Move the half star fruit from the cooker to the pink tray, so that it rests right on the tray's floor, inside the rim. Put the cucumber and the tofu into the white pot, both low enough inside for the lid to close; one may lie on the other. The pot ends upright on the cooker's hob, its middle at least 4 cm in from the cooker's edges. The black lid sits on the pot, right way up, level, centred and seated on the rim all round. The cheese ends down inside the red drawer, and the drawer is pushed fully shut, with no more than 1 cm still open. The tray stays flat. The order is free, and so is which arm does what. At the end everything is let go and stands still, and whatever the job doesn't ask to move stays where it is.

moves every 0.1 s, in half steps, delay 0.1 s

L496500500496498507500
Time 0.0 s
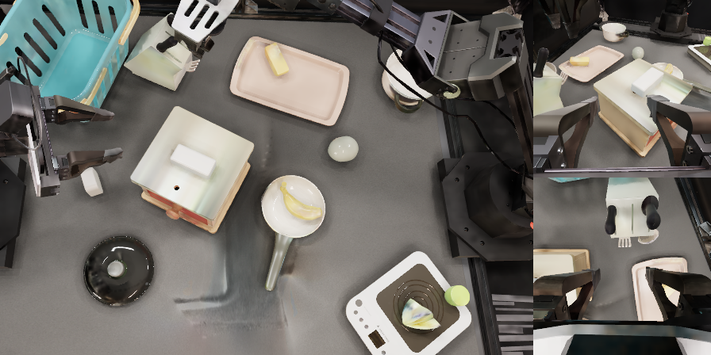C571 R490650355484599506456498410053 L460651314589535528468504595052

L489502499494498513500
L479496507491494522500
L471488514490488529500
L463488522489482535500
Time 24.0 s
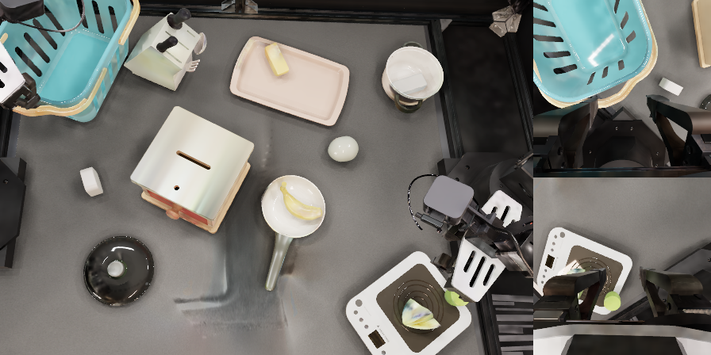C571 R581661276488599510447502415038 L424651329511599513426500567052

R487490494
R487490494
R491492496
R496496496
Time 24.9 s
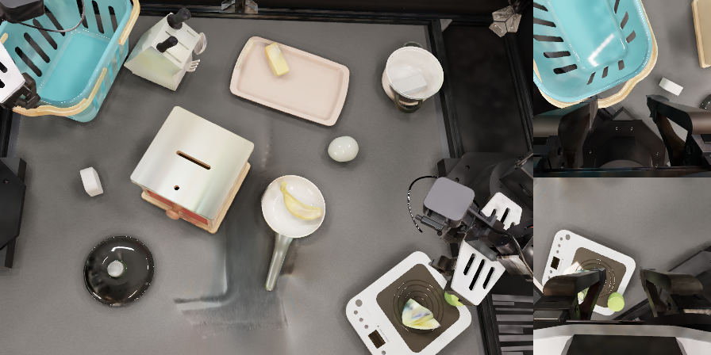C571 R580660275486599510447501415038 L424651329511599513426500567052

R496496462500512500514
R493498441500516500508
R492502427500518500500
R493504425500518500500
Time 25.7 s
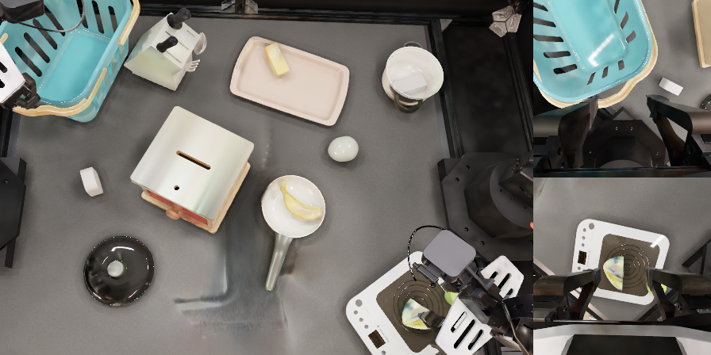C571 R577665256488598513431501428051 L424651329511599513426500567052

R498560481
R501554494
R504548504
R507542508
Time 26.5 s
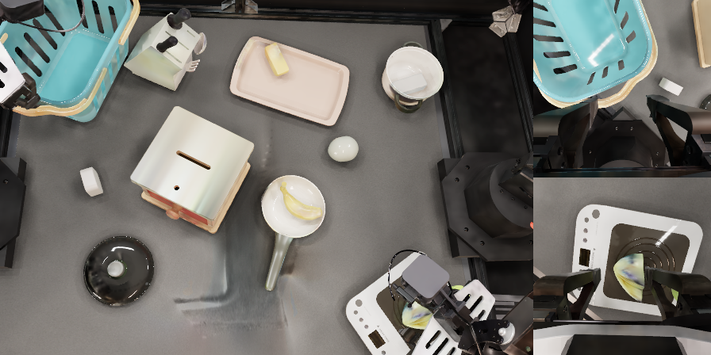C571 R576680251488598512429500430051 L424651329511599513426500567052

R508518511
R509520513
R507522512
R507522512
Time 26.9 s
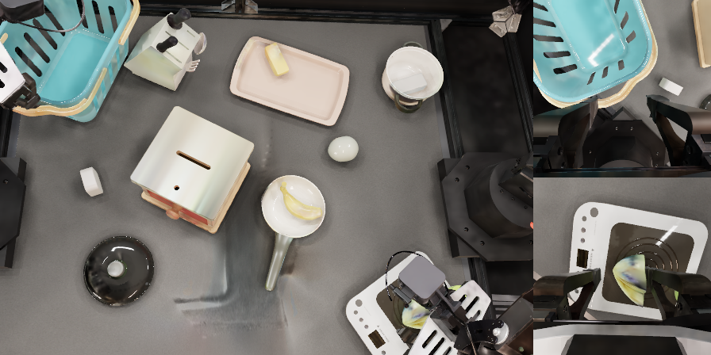C571 R576682251488598512429500430051 L424651329511599513426500567052

R507516512
R507510512
R509508513
R509506513
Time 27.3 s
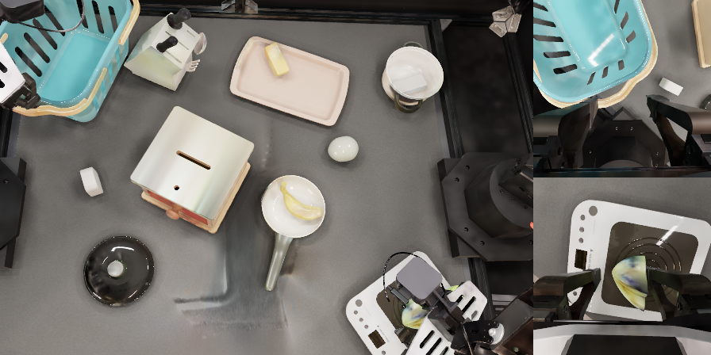C571 R576684251488598512429500430051 L424651329511599513426500567052

R509506513
R509506513
R505504509
R502500505
hold
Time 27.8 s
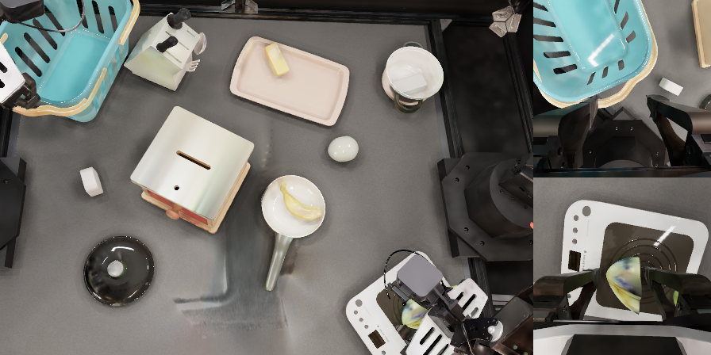C571 R577685253489598513429501430051 L424651329511599513426500567052

hold
hold
hold
R498498499499500502494
R500498500499500502494
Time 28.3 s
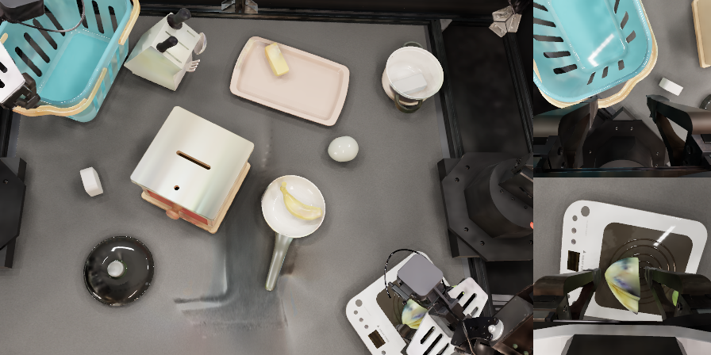C571 R577685253489598513429501430050 L424651329511599513426500567052

R500500500500500500489
R500500500500500500489
R500500500500500500489
R500500500500500500489
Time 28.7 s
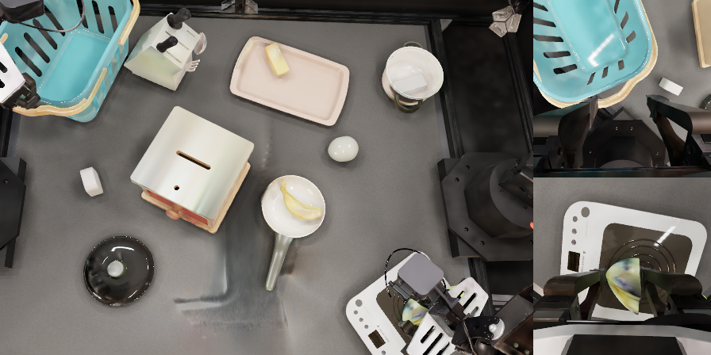C571 R577685253488598513429501430037 L424651329511599513426500567052

R500502500500500500489
R502502501501500498489
R502500501500500500494
R500500500500500500494
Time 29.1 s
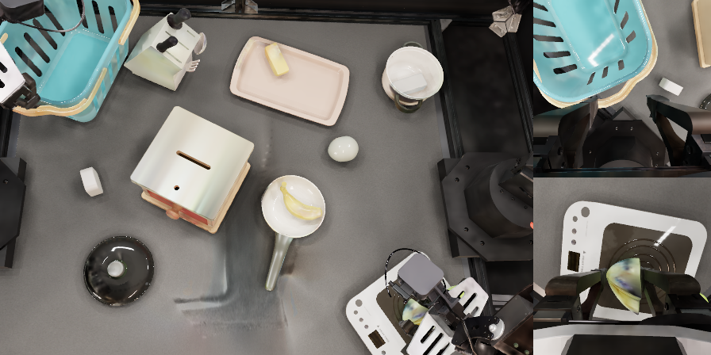C571 R577685253488598513429501430036 L424651329511599513426500567052

R498500499500500500494
R500500500500500500504
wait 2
R500478504
R496454509
R486450533
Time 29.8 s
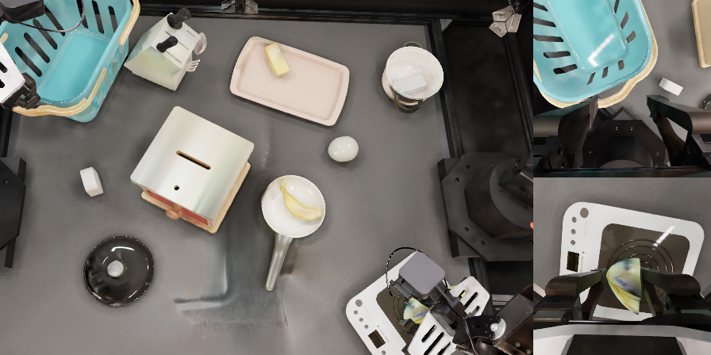C571 R577683254489598514429502430036 L424651329511599513426500567052

R474458552
R468466569
R479480556
R481490557
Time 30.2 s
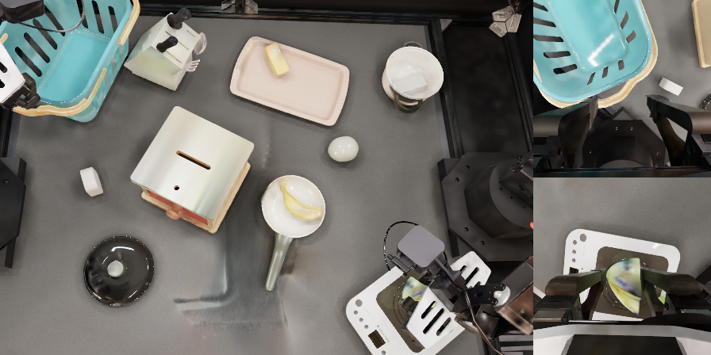C571 R574676262488598513429501430036 L424651329511599513426500567052

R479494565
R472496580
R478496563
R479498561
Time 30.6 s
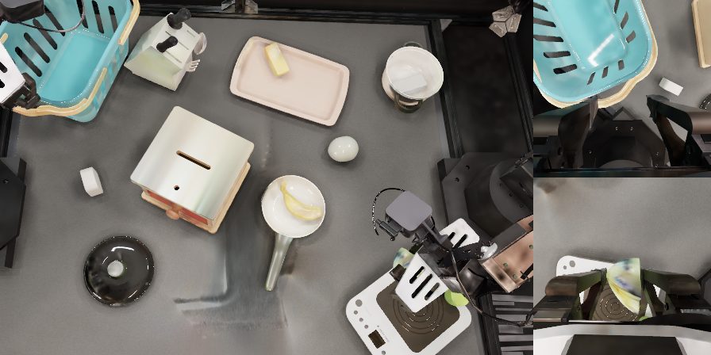C571 R570675274489599513429501430033 L424651329511599513426500567052

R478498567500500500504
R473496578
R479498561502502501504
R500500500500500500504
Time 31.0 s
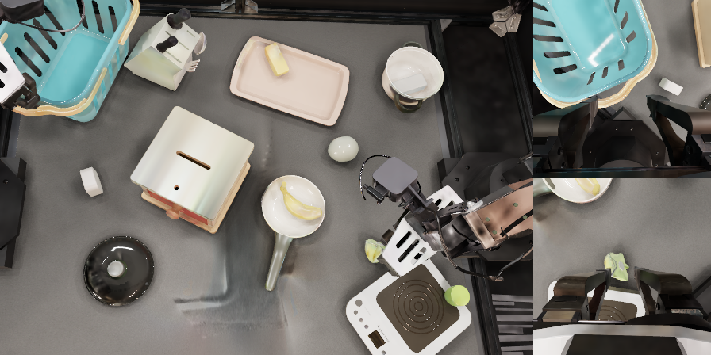C571 R567674286489599513428501430025 L424651329511599513426500567052

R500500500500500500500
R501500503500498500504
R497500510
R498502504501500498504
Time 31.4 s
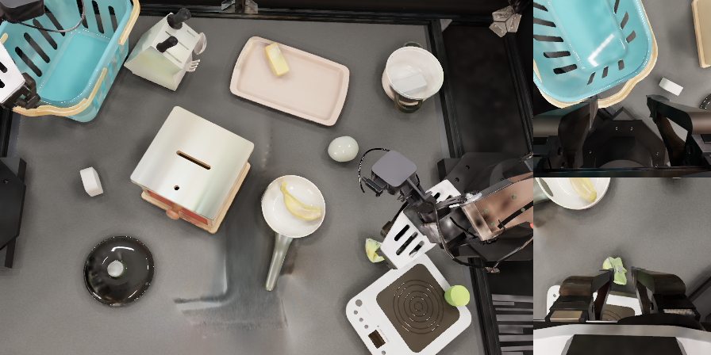C571 R566674286489599513428501430018 L424651329511599513426500567052

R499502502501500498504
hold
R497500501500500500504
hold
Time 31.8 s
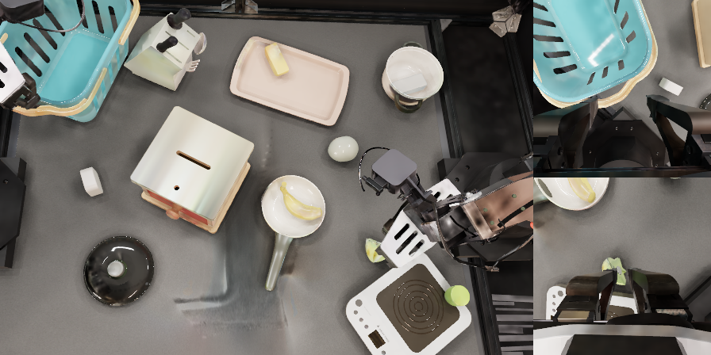C571 R567674287489599513428501431010 L424651329511599513426500567052

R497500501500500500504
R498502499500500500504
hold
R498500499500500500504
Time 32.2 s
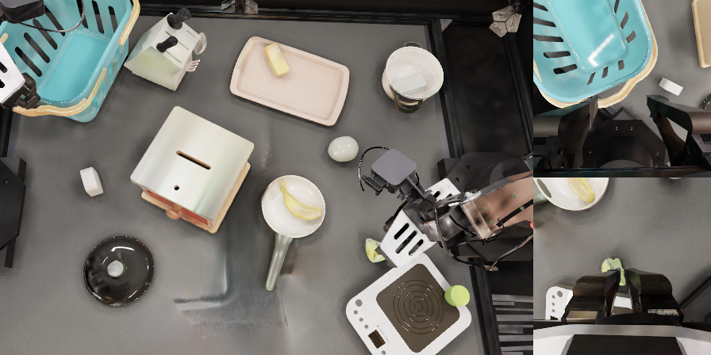C571 R567674287489599513428501430003 L424651329511599513426500567052

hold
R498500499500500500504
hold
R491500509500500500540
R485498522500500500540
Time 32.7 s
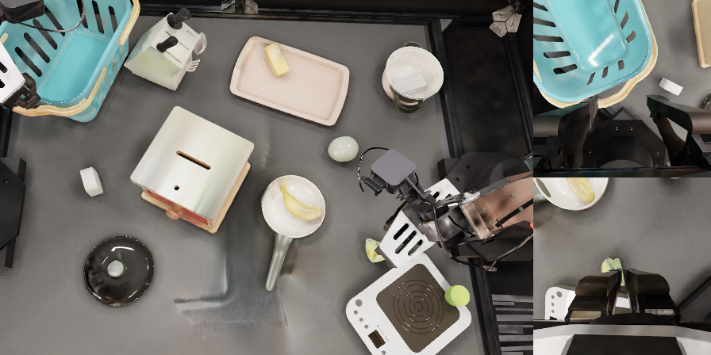C571 R567674287490599513428502430006 L424651329511599513426500567052

R471498541499500502540
R464496549499502502520
R464496547499502502507
R468496538
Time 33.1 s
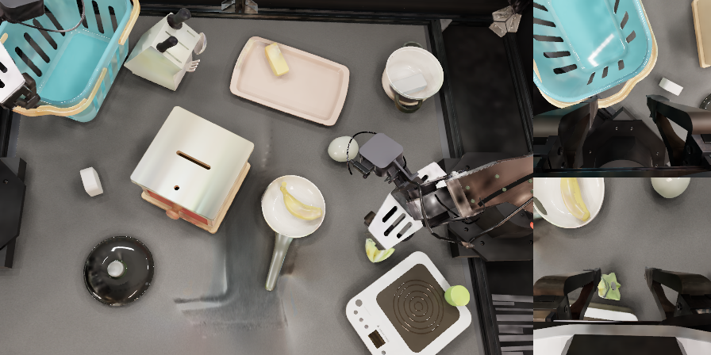C571 R563675294490599513429502430051 L424651329511599513426500567052

R472496531
R477496524
R480494519
R481494515
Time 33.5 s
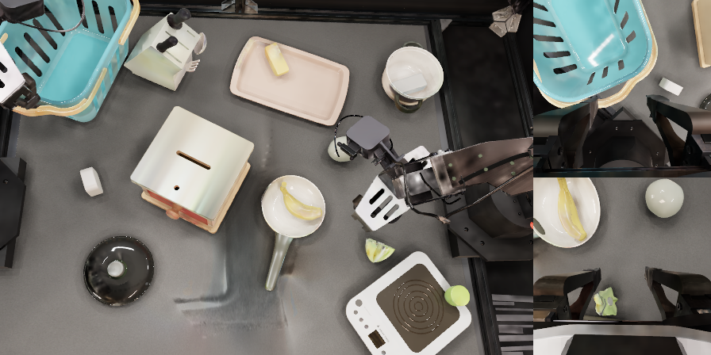C571 R559675300490599513428502430051 L424651329511599513426500567052

R484494514
R483494512
R483494512
R484494510
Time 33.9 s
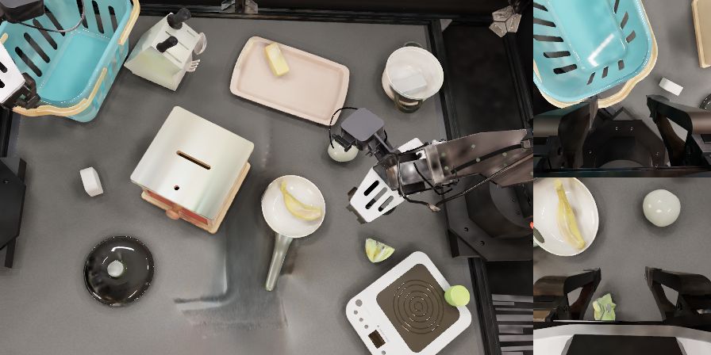C571 R557675303491599513428502430051 L424651329511599513426500567052

R486494506
R490494502
R492494498
R492494498
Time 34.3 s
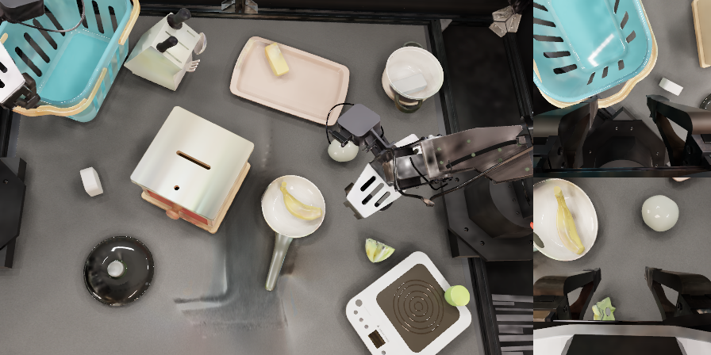C571 R557675304491599513428502430051 L424651329511599513426500567052

R492494498
R492494498
R495496497
R496496500
hold
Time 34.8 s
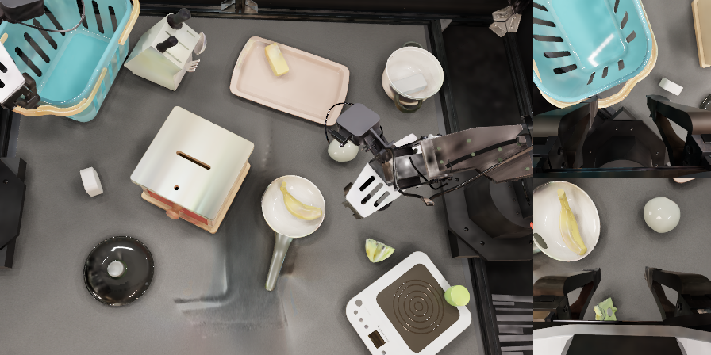C571 R556674304490599513428502430051 L424651329511599513426500567052

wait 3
R506492492498494499500
R510482480496490496500
R519474462491480491500
R524470447488470488500
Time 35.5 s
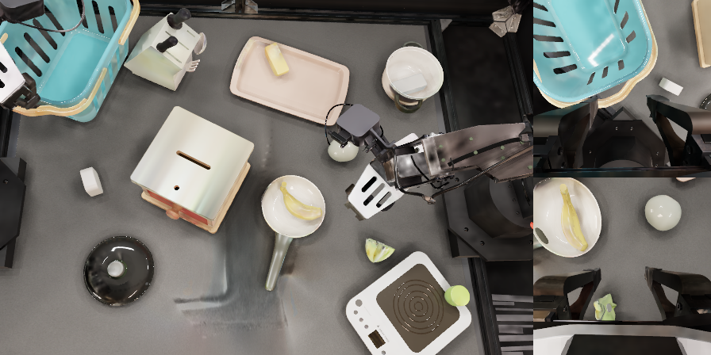C571 R557673302491599511431502427051 L424651329511599513426500567052

R528482438487466485500
R532494435487464485500
R532516435488464483500
R532532435489466481500
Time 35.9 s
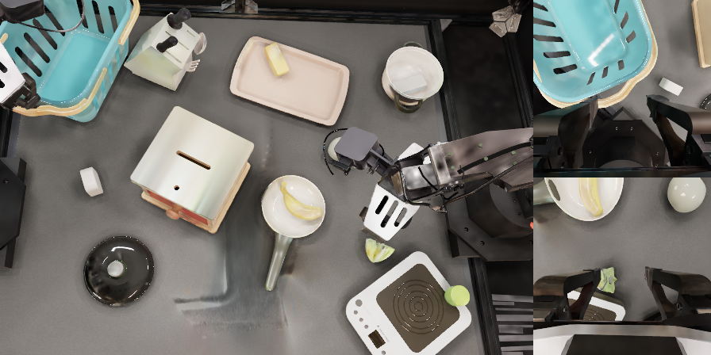C571 R561671293499600502448501415051 L424651329511599513426500567052

R531552442492468480500
R530564448493472483500
R528564461495478484500
R527562473497484487500
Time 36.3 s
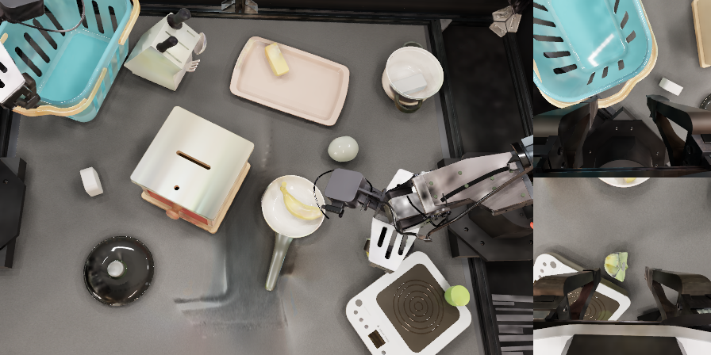C571 R564678284508600497464500407051 L424651329511599513426500567052

R524556483498490490500
R521550488499494493500
R521542495501496494500
R518536495501496494500
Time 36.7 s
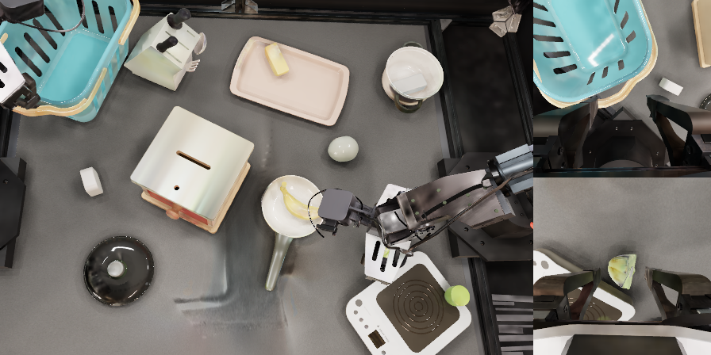C571 R565686281511599496469500405051 L424651329511599513426500567052

R517530497
R517522497
R519520498
R519522498
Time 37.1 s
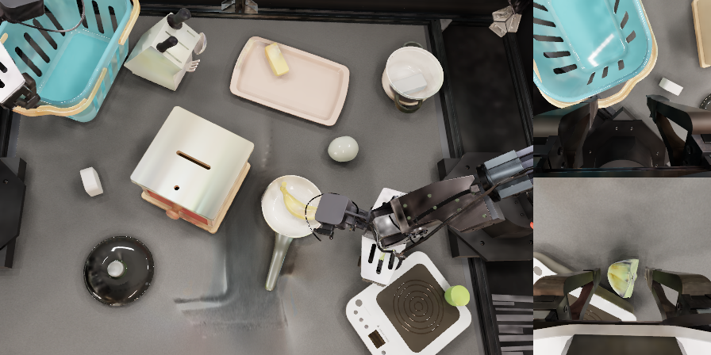C571 R565690280512599496470500405051 L424651329511599513426500567052

R518524500
R518524500
R520520501
R519514498
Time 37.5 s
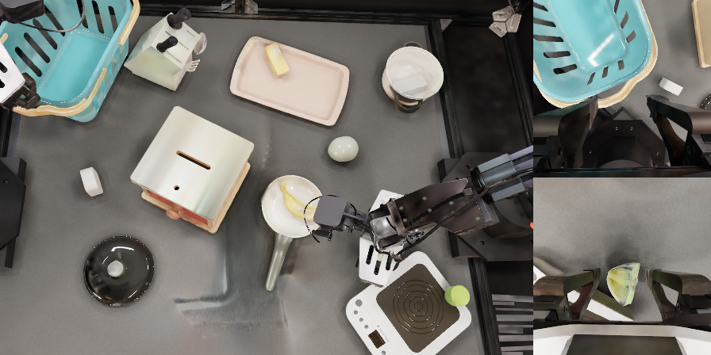C571 R565692280512599496470500405051 L424651329511599513426500567052

R521510499
R518508500
R520508501
R518506500
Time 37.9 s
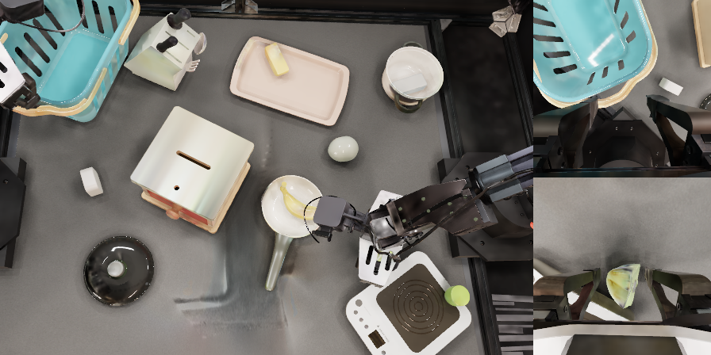C571 R566693280512599496470500405051 L424651329511599513426500567052

R514504498
R510504498
R504502500
hold
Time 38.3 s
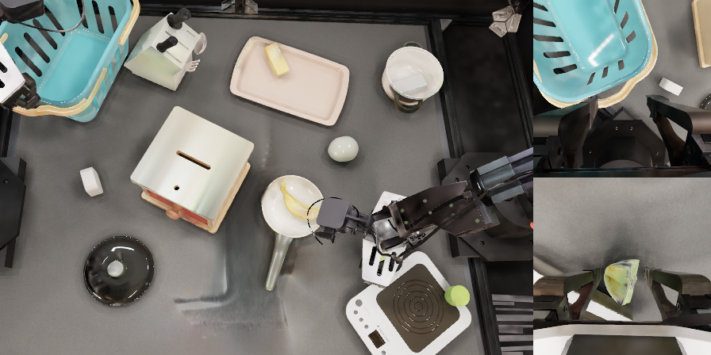C571 R568694280514599497471501404051 L424651329511599513426500567052

R502500501500500500494
R500500500500500500494
R500500500500502500489
R500500500500500500489
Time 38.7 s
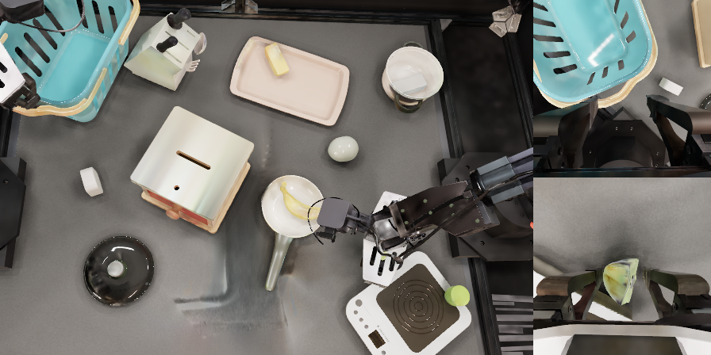C571 R568694280514599497471501404044 L424651329511599513426500567052

R498500499500500500489
R500500500500500500489
R500498500500500500489
R500500500500500500494
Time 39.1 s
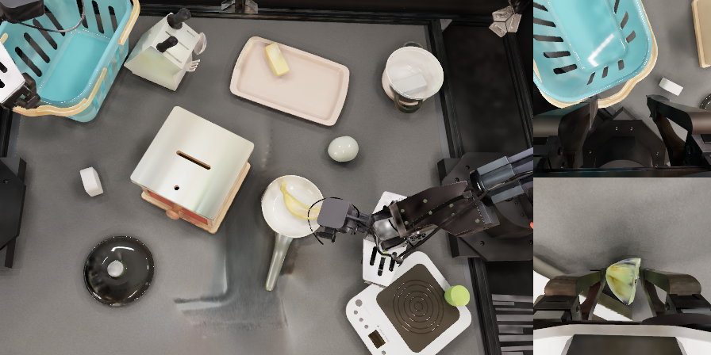C571 R568694280514599497471501404036 L424651329511599513426500567052

R498500499500500500494
R500500500500500500494
R498498499500500500504
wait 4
R499478502
R497456501
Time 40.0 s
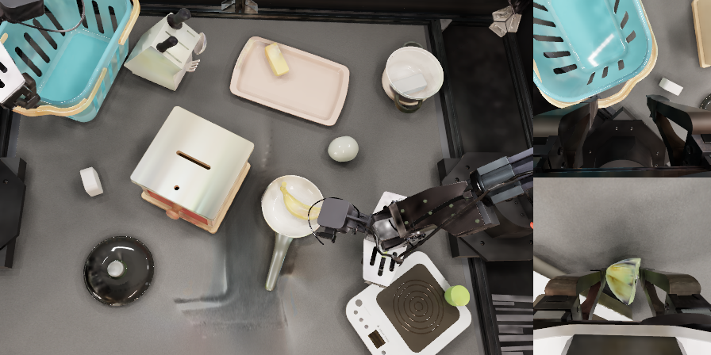C571 R568694280515599497471501404036 L424651329511599513426500567052

R490416515
R480388528
R473406554
R469436572
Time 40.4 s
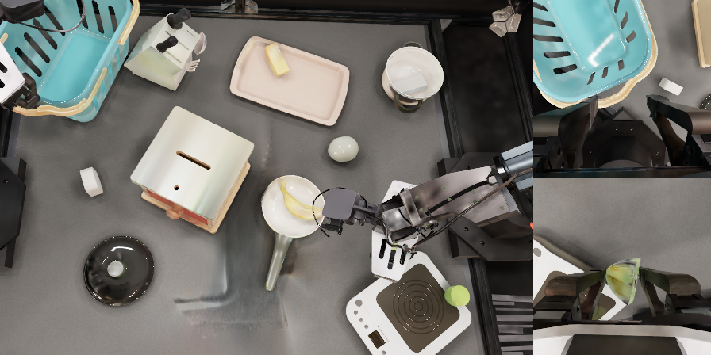C571 R568681283516599497472502404036 L424651329511599513426500567052

R467456580500504504500
R475468555500504504500
R475482555
R471490564
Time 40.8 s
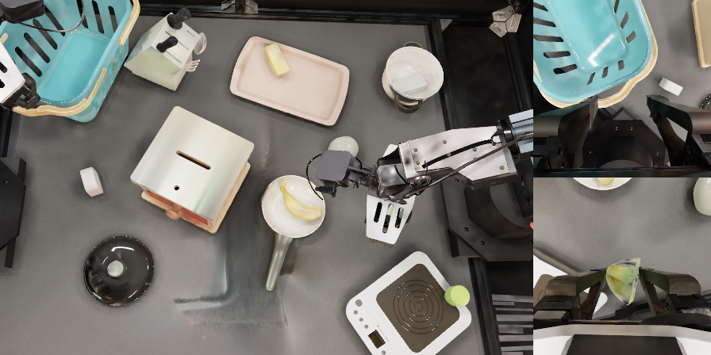C571 R565675294516599497471502404036 L424651329511599513426500567052

R468494582500504504500
R474496561
R476498562
R473498569
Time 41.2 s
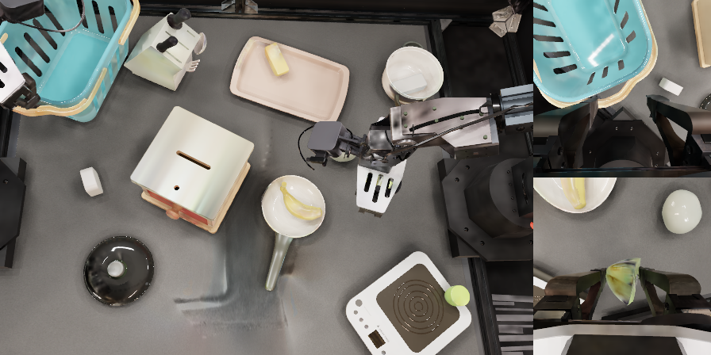C571 R561675305515599496471501404036 L424651329511599513426500567052

R469500585
R475498564
R476498562
R473498569
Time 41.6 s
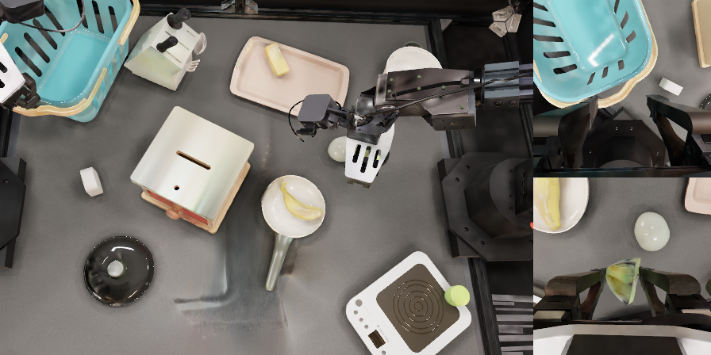C571 R558676316515599496471500404036 L424651329511599513426500567052

R472500584
R477498564
R477498564
R473498572
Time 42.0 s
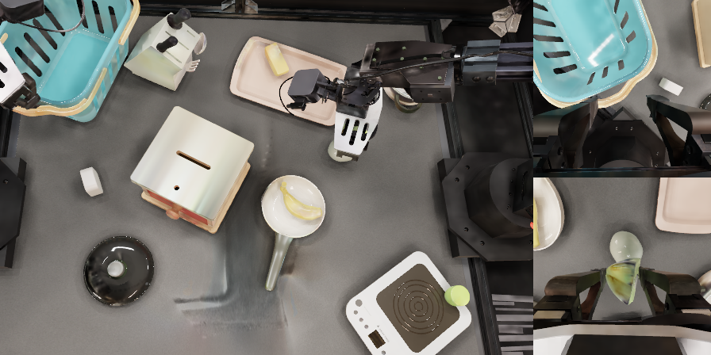C571 R554677327515599495471500404036 L424651329511599513426500567052

R471496586
R481496566
R480498564
R472498571
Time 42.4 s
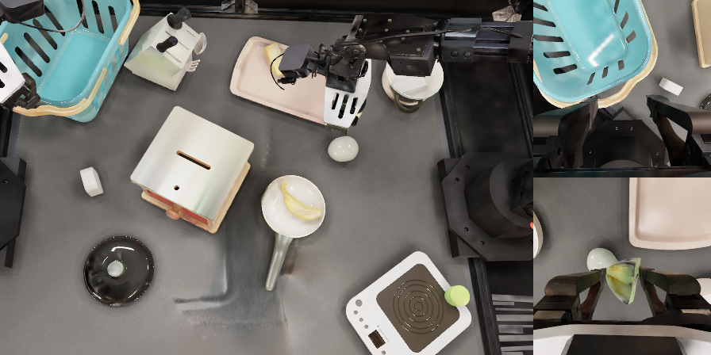C571 R551677338515599495471500404036 L424651329511599513426500567052

R471500586
R480496568
R482508563
R477518564
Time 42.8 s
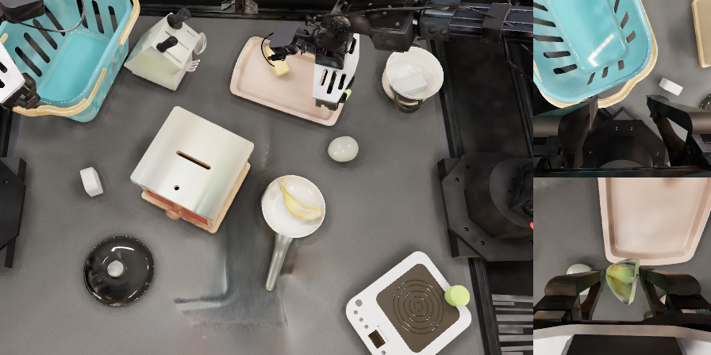C571 R547679348516599495471499404036 L424651329511599513426500567052

R479522570
R483512556504502504500
R487518540
R488520530
